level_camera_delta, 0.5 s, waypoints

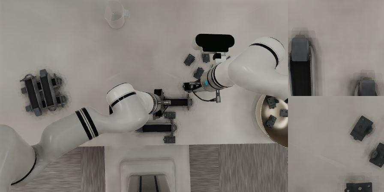R 164 660 40, -11 99 -10, 99 11 1, 13. L 67 698 -3, 31 95 1, -2 0 100, 30. Camera 720, 0 100 3, 100 0 0

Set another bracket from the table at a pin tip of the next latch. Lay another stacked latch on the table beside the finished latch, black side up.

R496528495500500500494 L500500500500500500470
